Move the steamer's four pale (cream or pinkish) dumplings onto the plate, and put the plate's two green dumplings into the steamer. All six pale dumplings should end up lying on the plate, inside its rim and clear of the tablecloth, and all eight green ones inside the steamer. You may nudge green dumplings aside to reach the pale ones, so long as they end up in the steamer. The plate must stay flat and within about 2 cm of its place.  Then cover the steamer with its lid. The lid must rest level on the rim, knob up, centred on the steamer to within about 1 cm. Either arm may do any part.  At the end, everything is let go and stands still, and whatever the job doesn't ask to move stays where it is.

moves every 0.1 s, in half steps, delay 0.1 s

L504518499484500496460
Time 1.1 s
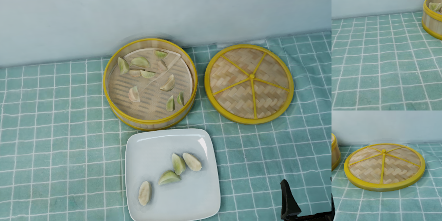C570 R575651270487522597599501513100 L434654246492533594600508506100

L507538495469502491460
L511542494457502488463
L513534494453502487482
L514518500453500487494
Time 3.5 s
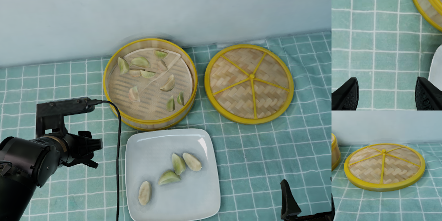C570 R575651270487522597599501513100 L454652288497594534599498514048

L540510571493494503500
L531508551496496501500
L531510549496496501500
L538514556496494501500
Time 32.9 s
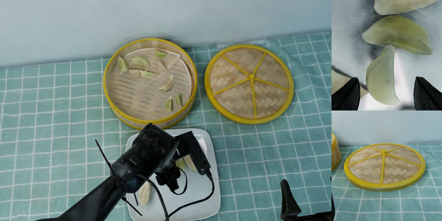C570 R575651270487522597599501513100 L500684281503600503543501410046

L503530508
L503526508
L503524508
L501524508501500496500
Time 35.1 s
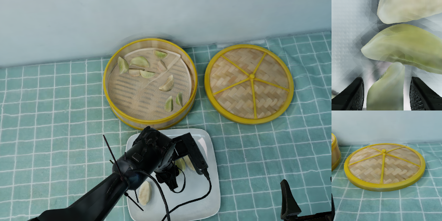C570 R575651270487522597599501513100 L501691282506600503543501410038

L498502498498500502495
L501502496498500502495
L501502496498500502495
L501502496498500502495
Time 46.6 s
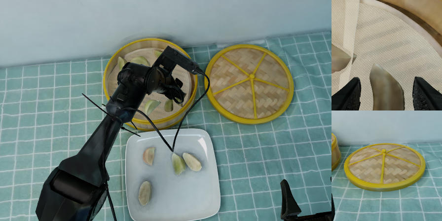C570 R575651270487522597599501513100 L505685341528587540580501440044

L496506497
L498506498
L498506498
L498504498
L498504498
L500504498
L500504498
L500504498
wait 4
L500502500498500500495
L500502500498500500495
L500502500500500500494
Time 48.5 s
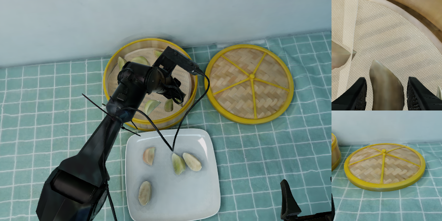C570 R575651270487522597599501513100 L505685340527588539580502440032

L500502502502500500494
L500502500500500500494
L500502500500500500494
L500502500500500500495
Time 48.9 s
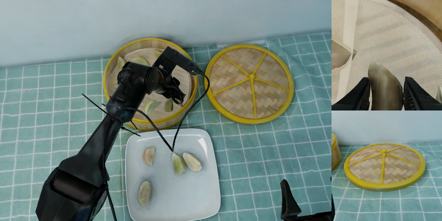C570 R575651270487522597599501513100 L505685340527588539580502440028

L500502500500500500495
L500486500500500500507
L500470500
L500472500
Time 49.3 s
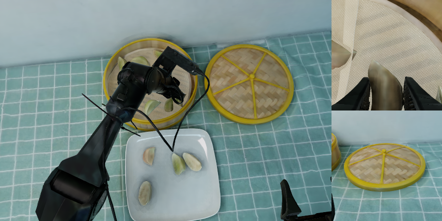C570 R575651270487522597599501513100 L505685340527588539580502440028

L502472502
L501474506
L501474508
L503474508
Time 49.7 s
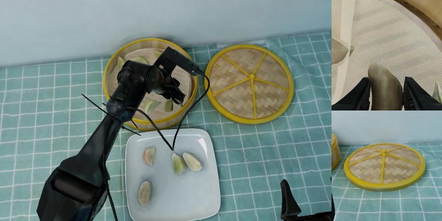C570 R575651270487522597599501513100 L504685339527589536579501439028

L503474508
L503476507
L503476508507500497500
L503478508507500497500
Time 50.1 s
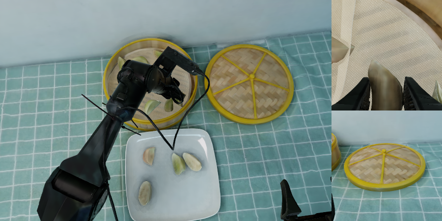C570 R575651270487522597599501513100 L504685339526589536580501440028

L503478507
L503482507
L503486507
L501494504
hold
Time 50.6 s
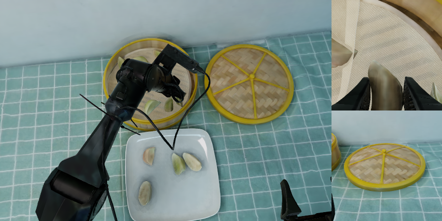C570 R575651270487522597599501513100 L505683340527589538580501440028

hold
hold
hold
hold
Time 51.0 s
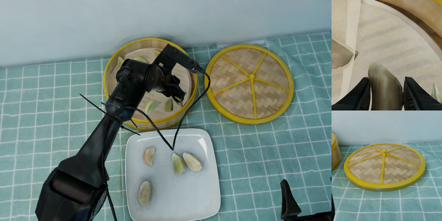C570 R575651270487522597599501513100 L505683340527588538580502440028

L499468494500498498500
L496434487502498498500
L497404463507496497500
L499390441505494497500
L505422426505496497500
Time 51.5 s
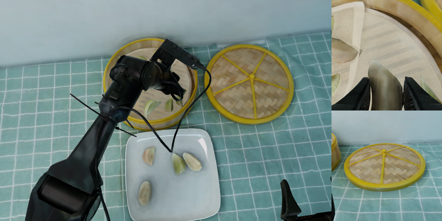C570 R575651270487522597599501513100 L504672336528587540580502441028

L516456421
L518482418502502500500
L512496443
L514502443500502500500
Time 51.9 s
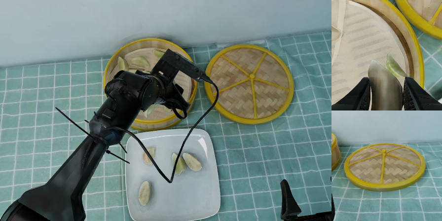C570 R575651270487522597599501513100 L506663323529586542580502440028

L515508438500502500500
L519514424500504500500
L516510444
L516512444500504500500
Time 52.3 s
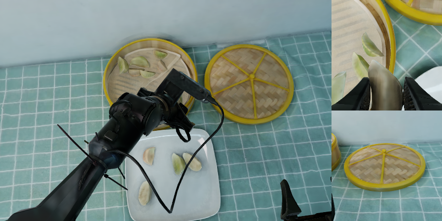C570 R575651270487522597599501513100 L509664312530586541579501439028

L517516438500504502500
L521522426498504502500
L518518446
L516522446500504502500
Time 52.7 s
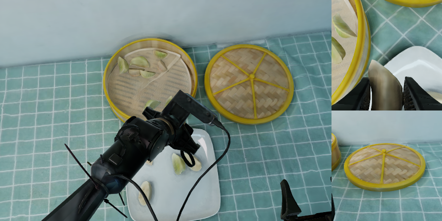C570 R575651270487522597599501513100 L512666301531587539577501436028

L517524440500506502500
L521530428500506502500
L516524446
L516526446500506502500
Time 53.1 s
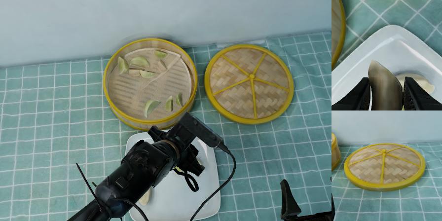C570 R575651270487522597599501513100 L514670290532587537575501434028

L517530442498508502500
L520536430498508502500
L516528448498506502500
L515532450500506502500
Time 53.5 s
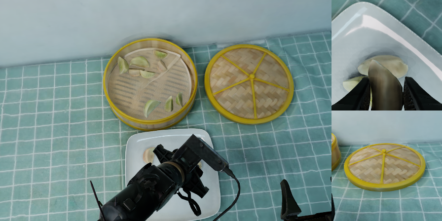C570 R575651270487522597599501513100 L517674280533588535572500431028

L515536450500506502500
L518540448500506502500
L515536454500506502500
L510526471
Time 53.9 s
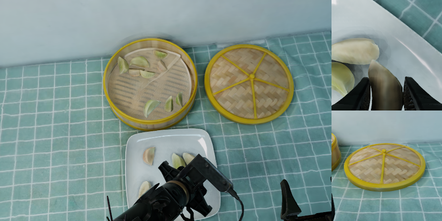C570 R575651270487522597599501513100 L520679271534588533570500428028

L505530482497502504500
L502534488
L502536488
L500536488
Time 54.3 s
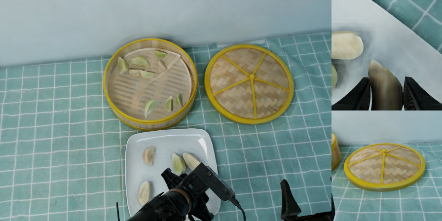C570 R575651270487522597599501513100 L521682268534588533569500428028

L501532490497502504500
L501530492
L501530492
L499530490
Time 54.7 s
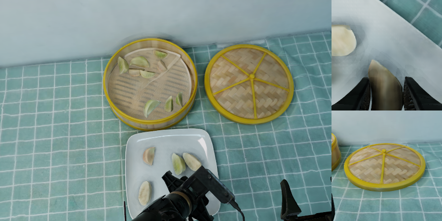C570 R575651270487522597599501513100 L521686267534588532569500427028

L499526492
L499520494
L499516496
L499514496
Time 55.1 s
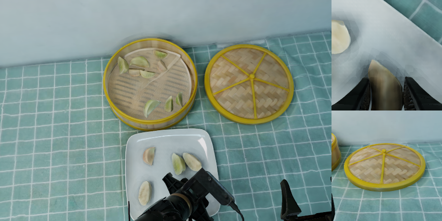C570 R575651270487522597599501513100 L521687266534588532568500427028

L497516495
L497516495
L497512495
L498506498
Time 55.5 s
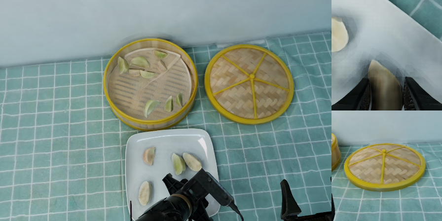C570 R575651270487522597599501513100 L521689266533589532568500427028

hold
hold
hold
L500500500500502502524
L500500500500502502524
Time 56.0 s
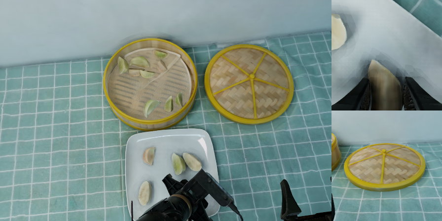C570 R575651270487522597599501513100 L521689266533589531568501427033

L500500500500502502513
hold
hold
hold
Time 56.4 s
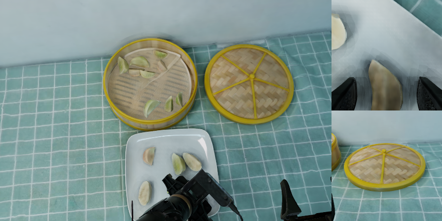C570 R575651270487522597599501513100 L521689266533589531568501427051

L497472504499506506500
L493446507498514512500
L486434516495522519500
L476432525495528523500
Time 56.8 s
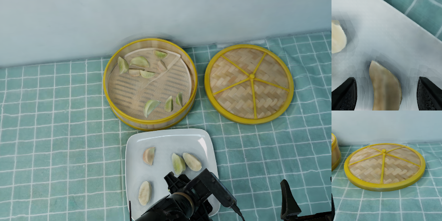C570 R575651270487522597599501513100 L521685266530591529563504422051

L465444535492530527500
L458450540490532527500
L455460542486530524500
L458474536485528522500
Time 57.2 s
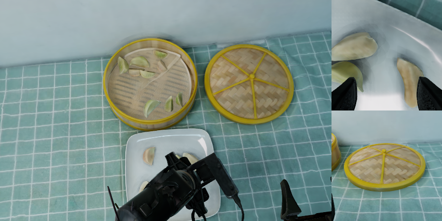C570 R575651270487522597599501513100 L517675272521595521547509412051

L463482529485522518500
L476490515490514511500
L480492513491510509500
L482494514491510507500
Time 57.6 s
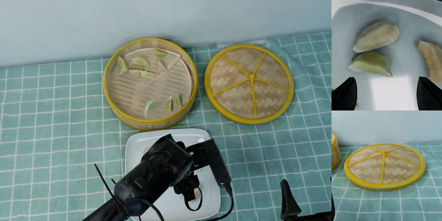C570 R575651270487522597599501513100 L512672278514598513535507407051

L482492515491508507500
L482494512491508505500
L484494510493506505500
L486494510493506503500
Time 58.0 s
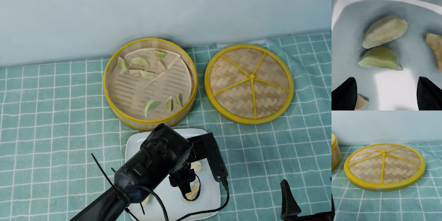C570 R575651270487522597599501513100 L510671280511599509529505405051

L486492510493506505500
L486494510493506503500
L489496504496502501500
L492498501
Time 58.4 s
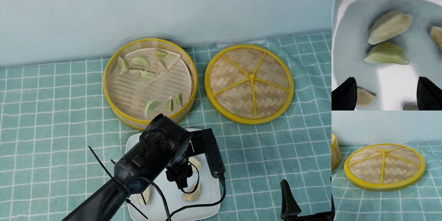C570 R575651270487522597599501513100 L508670282509599506525504403051

L496500499
hold
hold
hold
hold
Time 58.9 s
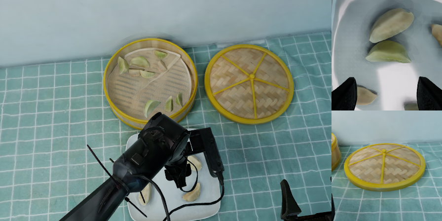C570 R575651270487522597599501513100 L508670282510599506525503403051

hold
hold
hold
L502530500498500500527
L506556501498502500527
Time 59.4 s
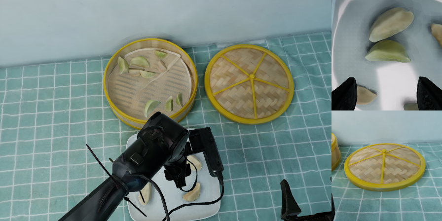C570 R575651270487522597599501513100 L507670282510599505525503403058

L508574501498502502513
L510558503
L509548505
L509542505
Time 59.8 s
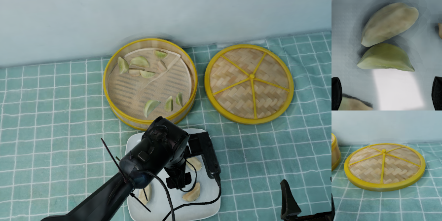C570 R575651270487522597599501513100 L507679282508600502526500403077

L509542505
L510538503
L510532501
L510526501
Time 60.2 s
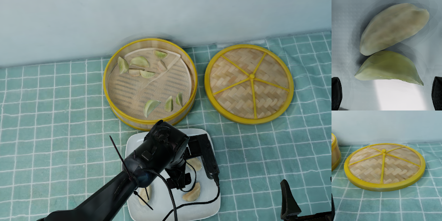C570 R575651270487522597599501513100 L508685283508600503526501403077

L510524499
L510524499
L510524499
L508522499
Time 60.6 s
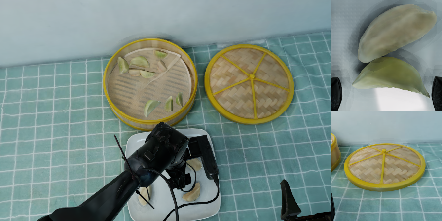C570 R575651270487522597599501513100 L508688283508600503526501403077

L508514499
L508510497
L508506499
L508506499
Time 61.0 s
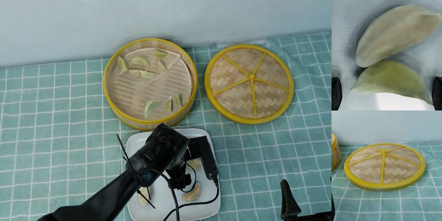C570 R575651270487522597599501513100 L508690283508600503526501403077

L506506499
L506506499
L506504499
L504504499
hold
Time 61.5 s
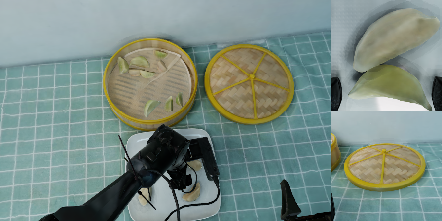C570 R575651270487522597599501513100 L509691283509600504525501403077

hold
L500502500500500500495
L500502498500500500495
L500500500500500500492
L500500502500500500492
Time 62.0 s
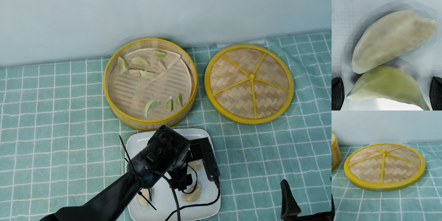C570 R575651270487522597599501513100 L509691282509600504525501403072

L498500502500500500492
L498500502500500500492
L498500502500500500492
L498500502500500500492
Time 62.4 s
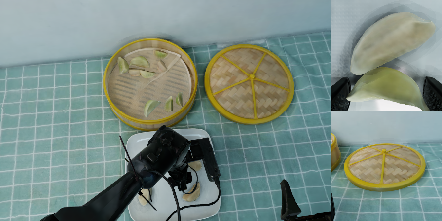C570 R575651270487522597599501513100 L509691282509600504525501403060

L498500502500500500492
L498500500500500500492
L498500500500500500492
L498500500500500500492
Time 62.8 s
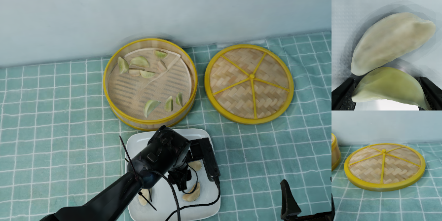C570 R575651270487522597599501513100 L509691283509599504525501403051

L498500498500500500495
L498500498500500500495
L489472506500496500506
L480442513500494500500
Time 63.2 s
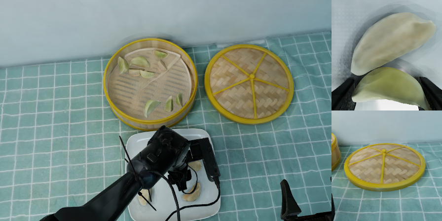C570 R575651270487522597599501513100 L509691283510599504525502403051

L473402520503492496500
L474366528507490493500
L462368551509484491500
L447382569507480491500
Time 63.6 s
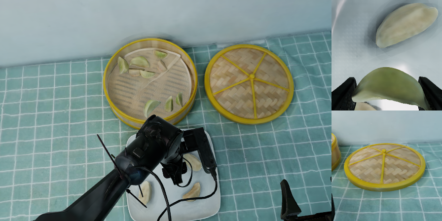C570 R575651270487522597599501513100 L506678286511599506529503404051

L438420576507476493500
L439448572505478495500
L445464569505480495500
L465476545503486496500
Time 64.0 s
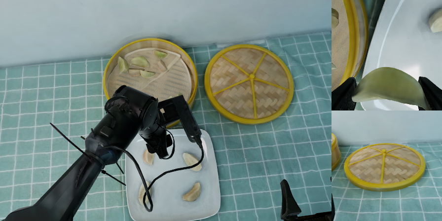C570 R575651270487522597599501513100 L496667299514598512541506409051

L465488545501486496500
L462494553503484494500
L456496564503484494500
L464492549503488496500
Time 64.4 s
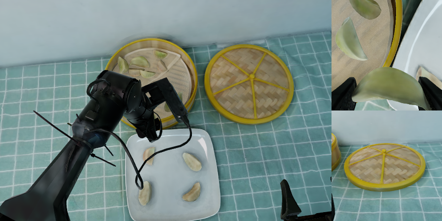C570 R575651270487522597599501513100 L489666308514598515549506413051

L464498549505488497500
L462504553505488495500
L458510563505486495500
L466504550505488495500
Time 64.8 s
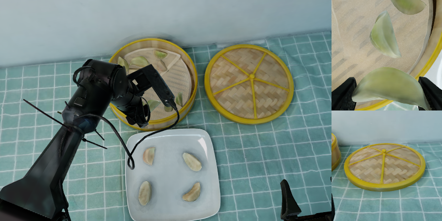C570 R575651270487522597599501513100 L483669316514598517555506417051

L471514548507490495500
L477524547507492495500
L480528552509492495500
L481524548509492495500
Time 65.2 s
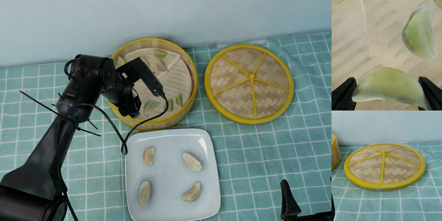C570 R575651270487522597599501513100 L477675323514597518559506420051

L489506535509494495500
L496502526509496495500
L501504518508498497500
L504508517507500497500
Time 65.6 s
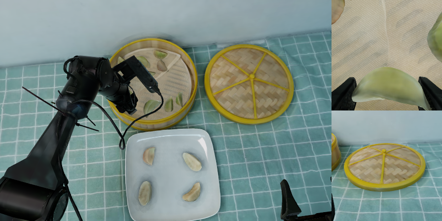C570 R575651270487522597599501513100 L475679327515597521562507422051

L503514510
L501512508
L501510508
L501508510
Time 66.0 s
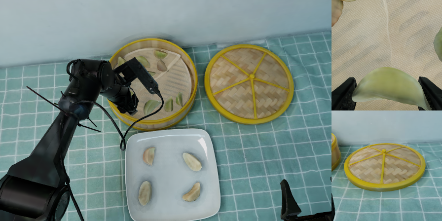C570 R575651270487522597599501513100 L475683328515596522561508421051

L501508510
L499504508
L499502506
L497502504
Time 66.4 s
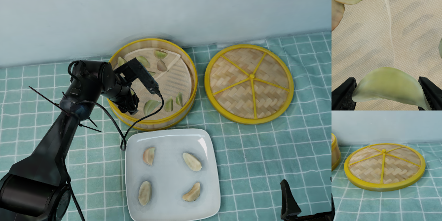C570 R575651270487522597599501513100 L475684329516596523561509421051

hold
hold
hold
hold
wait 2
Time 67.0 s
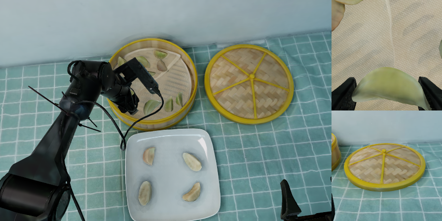C570 R575651270487522597599501513100 L475684329516596523561508421051

hold
hold
hold
hold
R496520501484498498460 L500500500500498500514
